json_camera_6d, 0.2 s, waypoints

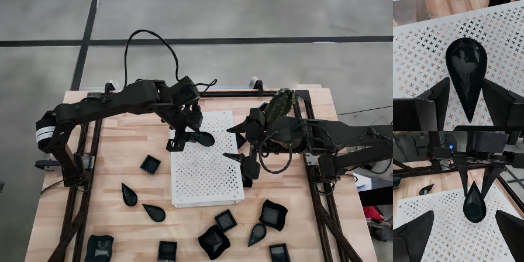R 93 34 667, -86 3 52, 19 -91 37, 68. L -6 16 751, 52 49 70, -23 87 -44, 33. Camera 914, 0 -39 -92
{"right": {"position": [0.093, 0.034, 0.667], "rotation": [-0.482, -0.417, -0.771, 0.191, -0.909, 0.372], "gripper": 0.068}, "left": {"position": [-0.006, 0.016, 0.751], "rotation": [0.825, -0.067, -0.561, -0.230, 0.867, -0.442], "gripper": 0.033}}

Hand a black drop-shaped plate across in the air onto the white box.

{"right": {"position": [0.071, 0.031, 0.711], "rotation": [-0.528, -0.452, -0.719, 0.204, -0.889, 0.409], "gripper": 0.068}, "left": {"position": [-0.006, 0.016, 0.751], "rotation": [0.825, -0.066, -0.561, -0.230, 0.867, -0.442], "gripper": 0.000}}
